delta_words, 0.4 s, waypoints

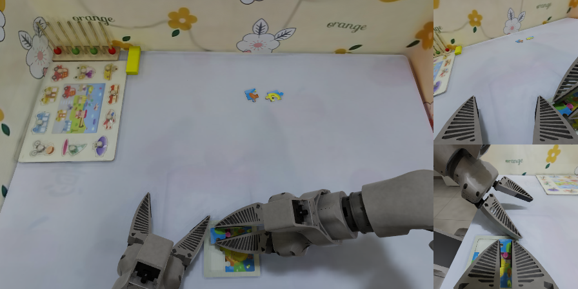R 11 562 67, -76 65 -4, -5 0 100, 22. L -84 563 114, 16 59 79, 93 17 -32, 119. Base. Camera 591, 0 91 42, 100 0 0

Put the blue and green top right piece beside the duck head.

R up 4 away 1 tipaway 0 close 3 L left 1 down 6 near 3 tipnear 1 tipleft 1 open 1 B500500500
